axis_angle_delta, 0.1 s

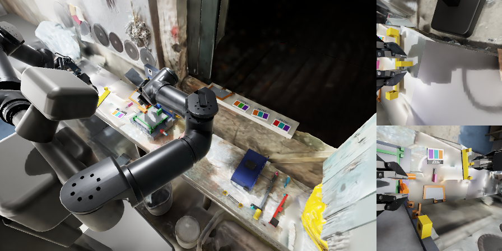R 431 181 134, 19 64 -75, 97 -1 24, 28. L 335 532 33, 22 -50 -84, 92 39 1, 22. Camera 12 -461 824, 48 41 -77, 65 -76 0

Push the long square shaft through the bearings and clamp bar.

right position: 0.0 0.0 0.0; gripper: 2.9
left position: 0.1 -0.2 -0.3; gripper: 2.3
